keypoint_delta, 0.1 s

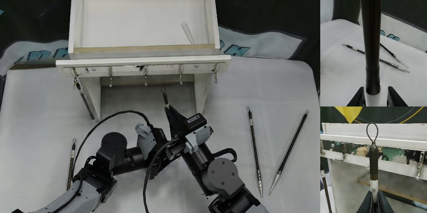R 22 732 300, -51 -11 86, 86 -1 51, 6. L 40 899 264, 93 23 29, 35 -28 -89, 25. Camera 1058, 0 92 39, 100 0 0

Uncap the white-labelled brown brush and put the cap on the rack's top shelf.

R501501499504501504494501498 L499497502498497511499493503
